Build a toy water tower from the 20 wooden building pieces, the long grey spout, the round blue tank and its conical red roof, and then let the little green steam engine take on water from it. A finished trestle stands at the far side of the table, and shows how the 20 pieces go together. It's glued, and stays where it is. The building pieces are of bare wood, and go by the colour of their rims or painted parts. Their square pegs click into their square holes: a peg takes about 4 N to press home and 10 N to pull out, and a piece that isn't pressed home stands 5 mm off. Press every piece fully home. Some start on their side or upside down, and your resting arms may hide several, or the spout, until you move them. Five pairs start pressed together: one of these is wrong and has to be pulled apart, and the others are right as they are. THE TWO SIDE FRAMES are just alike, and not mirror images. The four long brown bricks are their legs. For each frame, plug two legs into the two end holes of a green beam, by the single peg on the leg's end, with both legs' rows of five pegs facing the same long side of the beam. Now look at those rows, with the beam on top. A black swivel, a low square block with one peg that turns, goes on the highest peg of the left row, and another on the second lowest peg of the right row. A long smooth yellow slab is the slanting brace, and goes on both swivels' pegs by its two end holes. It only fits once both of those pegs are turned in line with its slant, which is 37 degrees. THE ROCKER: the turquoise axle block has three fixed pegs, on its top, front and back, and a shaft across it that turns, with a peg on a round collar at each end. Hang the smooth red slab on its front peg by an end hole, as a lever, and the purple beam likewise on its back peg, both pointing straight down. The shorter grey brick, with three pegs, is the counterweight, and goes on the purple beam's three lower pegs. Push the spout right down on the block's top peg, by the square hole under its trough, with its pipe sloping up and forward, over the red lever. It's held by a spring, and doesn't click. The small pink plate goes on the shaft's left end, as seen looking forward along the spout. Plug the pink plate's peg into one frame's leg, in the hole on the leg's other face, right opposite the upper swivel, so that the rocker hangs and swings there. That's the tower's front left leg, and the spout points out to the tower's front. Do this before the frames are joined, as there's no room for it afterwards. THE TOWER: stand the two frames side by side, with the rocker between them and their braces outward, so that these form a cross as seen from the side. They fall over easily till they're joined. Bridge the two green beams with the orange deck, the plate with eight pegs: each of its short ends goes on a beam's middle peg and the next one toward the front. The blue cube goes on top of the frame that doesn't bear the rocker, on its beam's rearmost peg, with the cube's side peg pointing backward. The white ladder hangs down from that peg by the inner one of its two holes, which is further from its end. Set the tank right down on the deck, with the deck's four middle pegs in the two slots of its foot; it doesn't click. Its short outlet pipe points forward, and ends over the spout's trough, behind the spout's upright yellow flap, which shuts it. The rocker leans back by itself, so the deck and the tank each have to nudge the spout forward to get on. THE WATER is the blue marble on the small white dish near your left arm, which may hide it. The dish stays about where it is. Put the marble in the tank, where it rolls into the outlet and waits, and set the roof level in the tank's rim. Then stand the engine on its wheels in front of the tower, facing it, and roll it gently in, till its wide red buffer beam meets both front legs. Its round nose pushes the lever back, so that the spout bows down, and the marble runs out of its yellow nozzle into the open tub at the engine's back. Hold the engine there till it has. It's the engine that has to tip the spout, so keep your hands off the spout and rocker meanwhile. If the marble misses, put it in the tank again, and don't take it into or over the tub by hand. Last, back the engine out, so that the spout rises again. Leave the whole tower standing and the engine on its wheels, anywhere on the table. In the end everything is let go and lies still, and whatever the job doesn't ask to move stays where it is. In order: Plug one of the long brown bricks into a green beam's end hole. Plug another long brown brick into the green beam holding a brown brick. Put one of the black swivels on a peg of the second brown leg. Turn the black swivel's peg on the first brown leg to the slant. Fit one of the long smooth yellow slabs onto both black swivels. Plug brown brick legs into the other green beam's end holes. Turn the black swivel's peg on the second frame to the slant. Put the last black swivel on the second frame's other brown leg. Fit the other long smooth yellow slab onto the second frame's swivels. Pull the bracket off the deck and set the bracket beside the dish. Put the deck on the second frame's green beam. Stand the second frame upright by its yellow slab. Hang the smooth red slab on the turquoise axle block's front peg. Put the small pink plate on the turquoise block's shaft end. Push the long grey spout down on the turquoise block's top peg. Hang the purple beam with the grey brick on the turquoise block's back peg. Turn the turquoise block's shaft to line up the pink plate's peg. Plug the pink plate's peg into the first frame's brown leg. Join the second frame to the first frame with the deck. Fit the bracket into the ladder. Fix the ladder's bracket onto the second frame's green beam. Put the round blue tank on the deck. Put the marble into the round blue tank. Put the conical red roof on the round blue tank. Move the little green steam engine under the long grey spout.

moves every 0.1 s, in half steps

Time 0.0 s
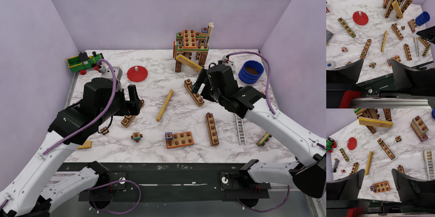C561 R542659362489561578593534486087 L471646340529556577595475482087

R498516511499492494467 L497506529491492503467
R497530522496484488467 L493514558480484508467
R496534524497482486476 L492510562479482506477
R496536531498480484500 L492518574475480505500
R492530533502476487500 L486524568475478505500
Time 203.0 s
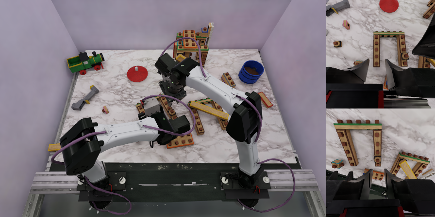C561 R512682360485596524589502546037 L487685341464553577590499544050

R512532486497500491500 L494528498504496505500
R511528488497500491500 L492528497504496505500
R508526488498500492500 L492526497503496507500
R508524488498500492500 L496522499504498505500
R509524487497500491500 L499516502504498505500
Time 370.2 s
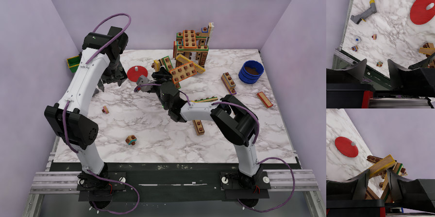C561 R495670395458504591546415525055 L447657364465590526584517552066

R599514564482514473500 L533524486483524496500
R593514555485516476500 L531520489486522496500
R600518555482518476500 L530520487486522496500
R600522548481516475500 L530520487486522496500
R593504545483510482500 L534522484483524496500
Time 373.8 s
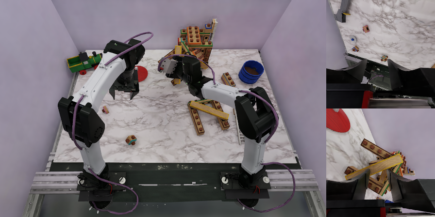C561 R519673412458533585535420549055 L457668358472595515595525517066

R497482476 L458488494
R499480473499510504508 L453486491
R500478471499516509508 L454482486
R498478474501524520506 L456480487
R497476476503532528500 L456480487
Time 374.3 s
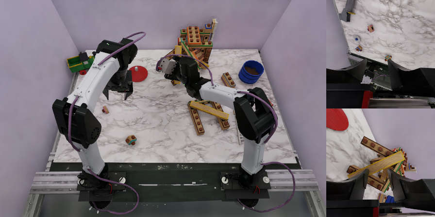C561 R519674411465534587541422547062 L451667357471595513595527517066

R496474481506538535500 L456482487
R497476483508542539500 L457484488
R498476489508544542500 L460486488505500496500
R497482493508544542500 L461486491505500496500
R495486497508544542500 L462486492506500494500
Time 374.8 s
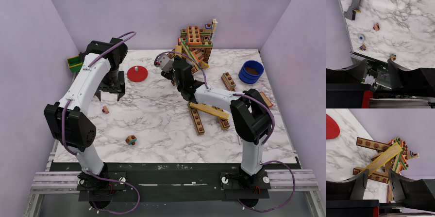C561 R520674408483529594563430533062 L444665354471595511595527517066

R493486500508546542500 L462486492508500496500
R491482499510546543500 L463486490507500497500
R492482497510546543500 L464486488507500497500
R496490492507546540500 L464486488507502497500
R498498489503544538500 L463490487507500497500
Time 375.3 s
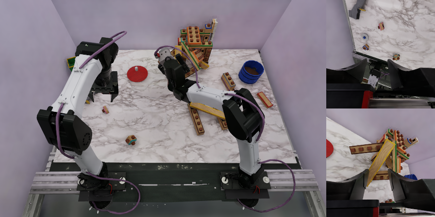C561 R519672409503523597583446510062 L438663352471595511595527517066

R499504487502544537500 L463490487507500497500
R497508486500544536500 L463488487508500498500
R497508486501542534500 L466490490508502498500
R498512484500538529500 L471490490508502498500
R501514481499534523500 L474492492508502498500
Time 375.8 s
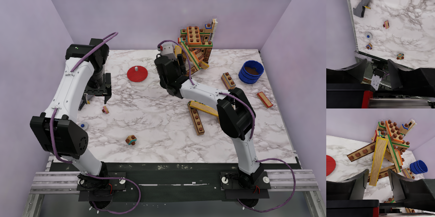C561 R518672409521524595592463489062 L432662349471595511595527517066

R501512484497524515500 L481494497508500498500
R501512484498520513500 L483494496508500498500
R499510483498520513500 L482494495508500498500
R496510485498522513500 L480494494508500498500
R494508484499520512500 L478494493508498498500
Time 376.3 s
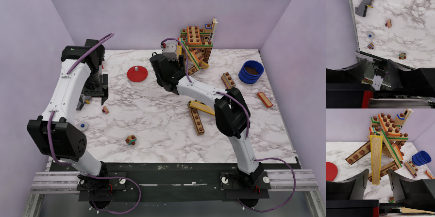C561 R519672409532527591593474475062 L429662347471595512595527516066

R497510483498514506500 L485494497508498498500
R501512481497508501500 L490496501507498497500
R498508484 L493496503507500497500
R496504488 L493496503507500497500
R495502489 L493496503508498498500
